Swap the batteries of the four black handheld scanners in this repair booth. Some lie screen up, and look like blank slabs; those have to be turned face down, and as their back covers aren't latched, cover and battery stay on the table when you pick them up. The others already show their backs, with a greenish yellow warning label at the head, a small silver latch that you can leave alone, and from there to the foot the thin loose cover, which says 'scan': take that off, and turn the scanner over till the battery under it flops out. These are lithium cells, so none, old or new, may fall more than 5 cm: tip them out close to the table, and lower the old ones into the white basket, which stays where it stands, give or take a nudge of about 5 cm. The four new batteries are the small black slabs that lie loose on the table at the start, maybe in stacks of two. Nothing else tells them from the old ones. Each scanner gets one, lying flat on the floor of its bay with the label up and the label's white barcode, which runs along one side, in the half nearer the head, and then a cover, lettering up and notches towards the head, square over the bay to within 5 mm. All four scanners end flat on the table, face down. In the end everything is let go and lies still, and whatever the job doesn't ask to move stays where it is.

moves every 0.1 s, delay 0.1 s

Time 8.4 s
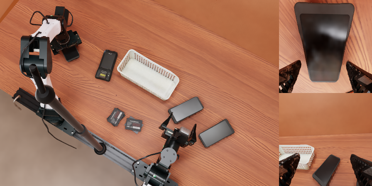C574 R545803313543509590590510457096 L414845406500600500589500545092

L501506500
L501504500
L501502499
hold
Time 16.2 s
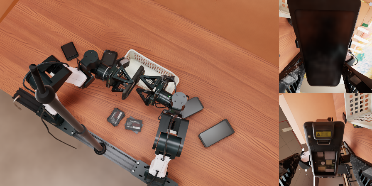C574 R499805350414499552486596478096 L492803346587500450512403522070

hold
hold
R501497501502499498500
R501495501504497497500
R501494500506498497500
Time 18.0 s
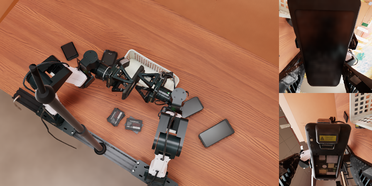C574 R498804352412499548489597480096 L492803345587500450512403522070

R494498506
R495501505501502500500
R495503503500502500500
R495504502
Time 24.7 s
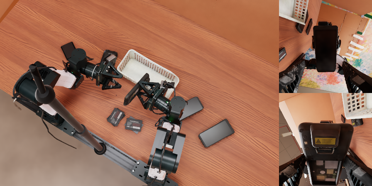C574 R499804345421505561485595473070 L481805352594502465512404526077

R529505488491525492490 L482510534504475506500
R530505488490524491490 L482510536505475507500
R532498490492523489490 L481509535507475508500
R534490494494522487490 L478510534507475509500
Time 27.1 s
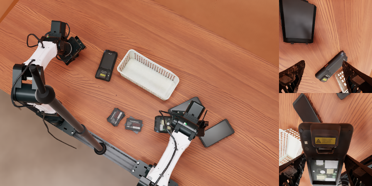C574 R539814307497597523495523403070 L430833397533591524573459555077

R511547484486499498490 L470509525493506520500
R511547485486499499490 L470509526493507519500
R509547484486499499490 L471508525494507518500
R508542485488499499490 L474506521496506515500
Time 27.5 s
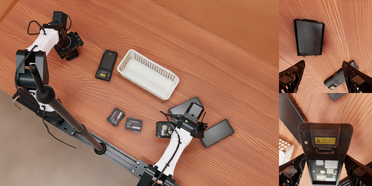C574 R541828304498599514497514401070 L423836402518598512582478552077

R507539484488499499490 L477505519496506513500
R505532485489500500490 L480504515497505511500
R505528486490500500490 L482504514497504510500
R505525487491501500490 L485504511498502508500
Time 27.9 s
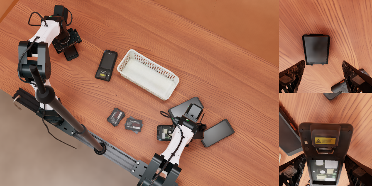C574 R543837303499600508499508400070 L418838406507600505588491547077

R505525487492501500490 L487504511499501506500
R503522486492501500490 L489507505498500504500
R502518486492501500490 L491508501498500503500
R502515488493501500490 L492509498498499503500
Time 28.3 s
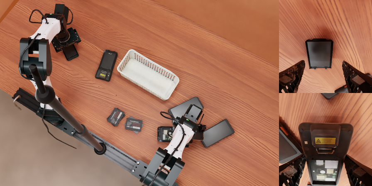C574 R543842302499600505499505400070 L416840407503600503589496545077

R502514489494501501490 L493509497498499502500
R501513489494501501490 L494510495497499502500
R501514489494501501490 L494512495497499502500
R501516489494501501490 L494513495497498502500
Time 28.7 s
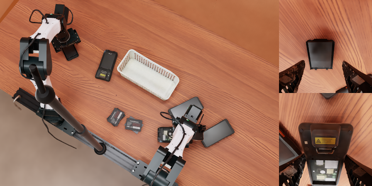C574 R544844302500600505500505400070 L416841407502600502590497544077

R501517489494501501490 L494512496498498502500
R500516488494501501490 L494510497498498502500
R500513488494501501490 L494508497498498502500
R500511488494501501490 L494508497498498502500
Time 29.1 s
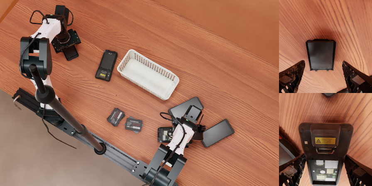C574 R544846302500600505500505400070 L416842407502600501590498544077

R501510489494501501490 L495507497498498502500
R501510489494501501490 L495507497498498502500
R501510489494501501490 L495506498
R501508491495501500490 L496504499
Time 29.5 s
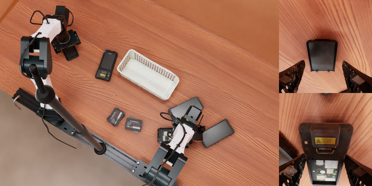C574 R544847301499600503500503400070 L415843406501600500590499544077

R501504494497501500490 L498502500
R501502497
hold
hold
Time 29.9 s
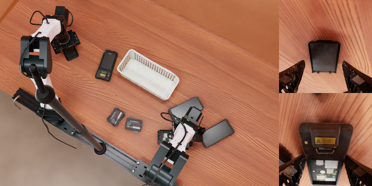C574 R544848300499600500499500400070 L414844406500600500589500545077

hold
hold
R499500500500500500514
R499500500500500500513
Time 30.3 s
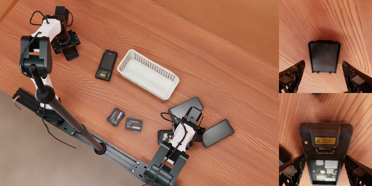C574 R544848299499600500499500400071 L414844406500600499589500546077

R500500500500500500510
hold
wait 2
L501502499
L501505498
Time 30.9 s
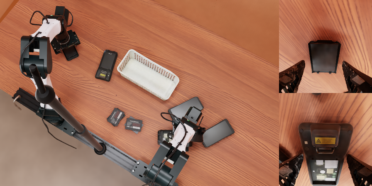C574 R544848299499600500499500400082 L414844406500600500589500546077

L501507497
L501506497
L501505498
L501505498
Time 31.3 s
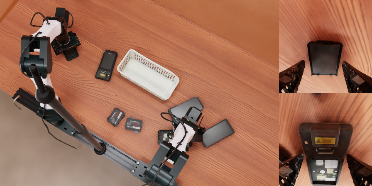C574 R544848299499600500499500400082 L414846405500600500589500546077

L501504498
L501503498
hold
hold
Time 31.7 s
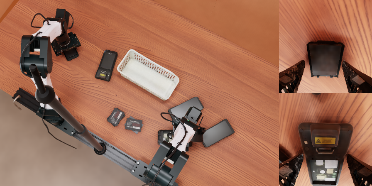C574 R544848299499600500499500400082 L414847405500600500589500546077

hold
L501500500500500499469
L500500500500500499469
L501500500500500499485
L501500500500501499494
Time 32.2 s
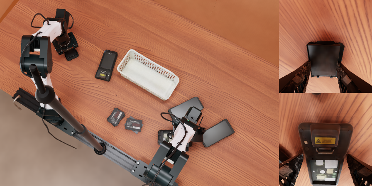C574 R544848299499600500499500400082 L414847405500600500589500546052

L502500500500501499494
L502500500500501499494
R504483506503500498500 L504478507504501499504
R508466513506500497500 L505456514508502499500
R510454521507497496509 L512445513509504499500
R514448531508494495509 L519437516512507498500
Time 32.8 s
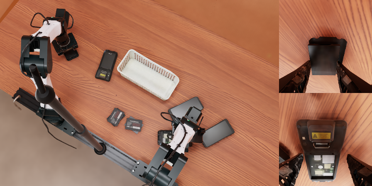C574 R544844299499600499499499400085 L414845403500600497589502546052

R511458533505489497500 L525438511511509498500
R509466534502486498500 L527443506509510498500
R508478540501482499500 L529446504508511498500
R509487544501479499500 L530447503508512498500
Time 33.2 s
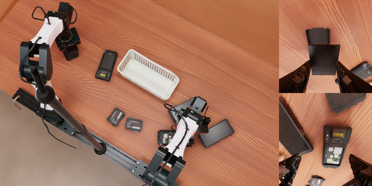C574 R547833308501600502507502400091 L421831403500600500592500538052

R509492545502478499500 L533449501509513498500
R508493543502478499500 L535451500509514497500
R506495538501481499500 L538457498508516497500
R504496535501483499500 L540463497507517497500
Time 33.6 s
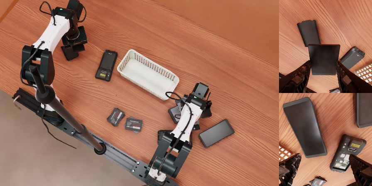C574 R551832320500600502526502403091 L431821401500600501597500526052

R503498529501486499500 L542477495505518498500
R503498525502488499500 L542488494503517498500
R502497518502491500500 L531491497502513499500
R501497516502492500500 L531492497502513499500
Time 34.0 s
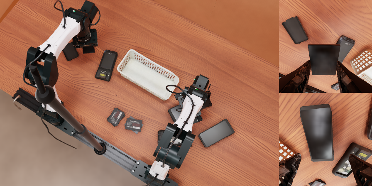C574 R552833327500600501538501407091 L444818397500600501600499509052

R501497518502493499500 L536491496502514498500
R500498518502494499500 L543489493502517498500
R500498517502494499500 L546489492502518498500
R498503510501496500500 L545489492502517498500
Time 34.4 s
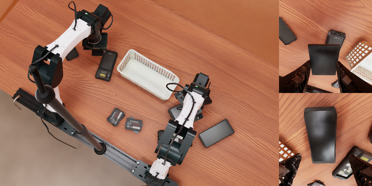C574 R552835329500600500542500409091 L455819394500600501600500494052

R497508503500496501500 L545489492502517498500
R496509502500497501500 L545489492502516498500
R495510500499497501500 L545490491503516497500
R495507501 L545493491502516497500
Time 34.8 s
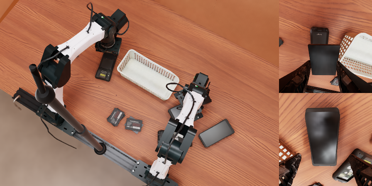C574 R552837330500600500543500410091 L469819390500600500597500477052

R496504502 L544496491502515497500
R496502502 L543502491502515498500
R496502502 L542505490502514498500
R496502502 L542507491502513498500
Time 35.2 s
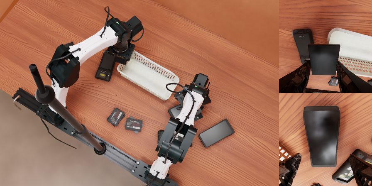C574 R552838329500600500543500410091 L482822386500600500593500463052

R496502502 L543508494502513497500
R496502502 L539509496502511496500
R497501501 L535511496502510496500
L520515496501507498500
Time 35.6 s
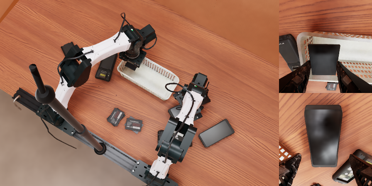C574 R552838330499600499545500411091 L494828382499600500588501452052

L509517496500505499500
L501515496499503500500
L498516496499502501500
L500515497
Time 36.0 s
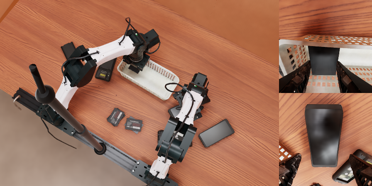C574 R551838330499600499545500411091 L497835381500600500586500450052

L501513498
L501512498
L501510498
L501509498
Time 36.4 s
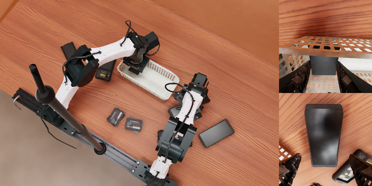C574 R551838330499600499545500411091 L496839381500600500586500450052

L501505498
L501505498
L501505498
L501506498
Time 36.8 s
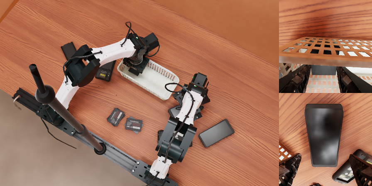C574 R551838330499600499545500411091 L496842381500600500586500450052

L501506498
L501504498
L501502498
L502500499
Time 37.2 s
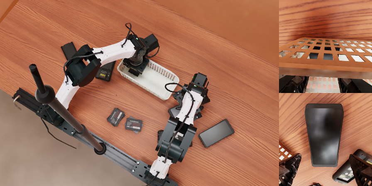C574 R551838330499600499545500411091 L496844381500600500586500450052

L502500499
L502500499
L502499499
L502499499
L502499499
L502499499
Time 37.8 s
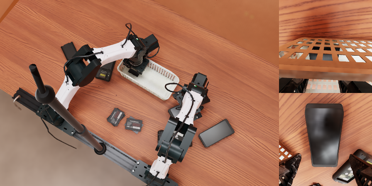C574 R551838330499600499545500411091 L496844381499600500586500449052

hold
hold
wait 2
L501499501500500500514
L501499501500500500507
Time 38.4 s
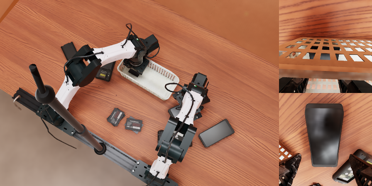C574 R551838330499600499545500411091 L496844381499600500586500448054

hold
hold
hold
hold
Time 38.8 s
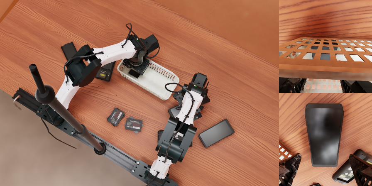C574 R551838330499600499545500411091 L496844381499600500586501448059

hold
R500507501
R501513501
R500516500
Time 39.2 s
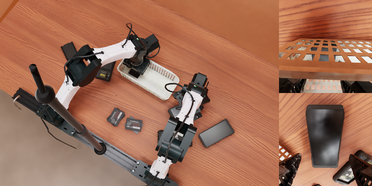C574 R552839331500600501545501411091 L497844381500600500586500448059

R499513498
R499511498
R499510500
R499512499
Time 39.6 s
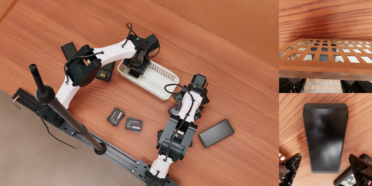C574 R552842331500600501545501411091 L497844381500600500586500448059

R499512499
R500509498
R500508499
R500509499
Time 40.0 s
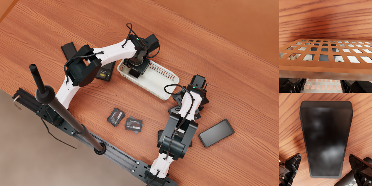C574 R551845331499600500546501411091 L497844381500600500586500448059

R499508499
R499506498
R499503499
R500503499
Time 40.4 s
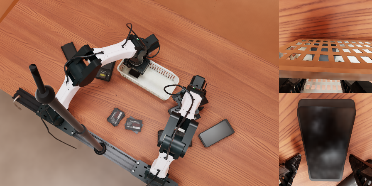C574 R551847331499600500546500411091 L497844381500600500586500448059

R500503499
R500502499
hold
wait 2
R500500500500500500460
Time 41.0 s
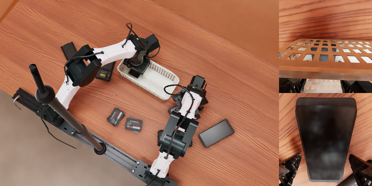C574 R551847331499600500546500411091 L497844381500600500586500448059

R500500500500500500460
R500500500500500500480
R500500500500500500480
R500500500500500500480
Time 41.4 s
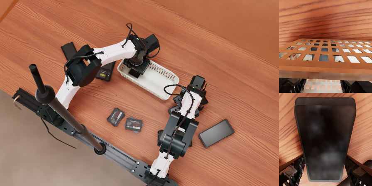C574 R551847331499600499546500411070 L497844381500600500586500448059

R501498502 L503485502501500497500
R501495503501500500490 L506471504503500495500
R502493505502500499490 L509458507505500493500
R502493505 L510457507505500492500
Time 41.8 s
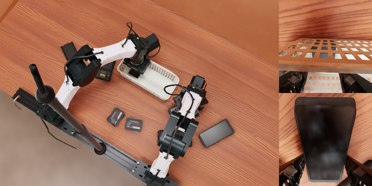C574 R551847331499600499546500411070 L497842381500600500586500448059

R504485509504500498490 L508448505505500492500
R506478514506500497490 L504442503504500493500
R507477514507500497490 L503450503504500494500
R508472516508500497490 L503452502504499492500
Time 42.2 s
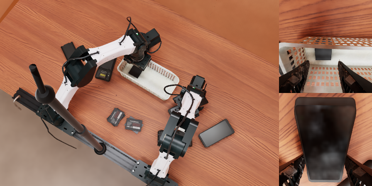C574 R551847331499600500546500411070 L499831382502600502585499448059

R507467516508500496490 L501453499503499492500
R507457516509500496490 L497464493500496487534
R507450515509500496490 L496474489499493481534
R505442515511500497490 L493480483496492478516
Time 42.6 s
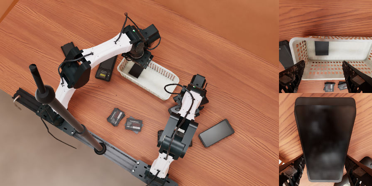C574 R551843331499600499546500411070 L500822381510599504585494448085

R503438515513501497490 L490485482494490478500
R501436514514501498490 L492485482493491477500
R501435513514501498490 L494484481492492477500
R499436512515502499490 L494483480492493476500
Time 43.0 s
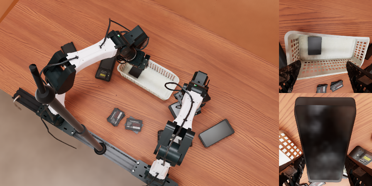C574 R550830331499600504546504411070 L499819378533594504585472455093

R498437511516502499490 L495484480492494475500
R492451507518503502490 L494484479491495475500
R486464503520504504490 L494484478491497475500
R481476502523504507490 L494485477491498475500
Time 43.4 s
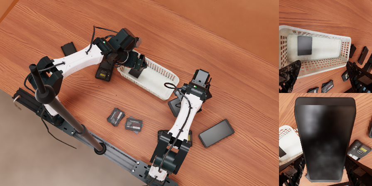C574 R548818333498599515545515412070 L499816375557582503576449460093

R478485502523503509490 L493485477491500475500
R478487504524502510490 L493485476491502476500
R478486505525502510490 L493485475492503476500
R477484505526500510490 L493485474492506476500
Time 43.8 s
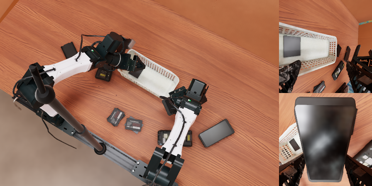C574 R541817334492592537542537417070 L499812372577564502560429463093

R476483505526499510490 L491485474492507476500
R476484505526497511490 L491485473493509477500
R476484504525496511490 L491486471494511478500
R475484504524494511490 L491491471493514480500
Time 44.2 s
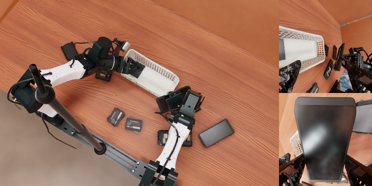C574 R535817336484578560539561431070 L499807368591541497536416460093

R474483504524493511490 L490497472492515482500
R474483504525491510490 L490498472493517484500
R473483502524489510490 L489501470494519487500
R472487501521487510490 L488497470496520488500
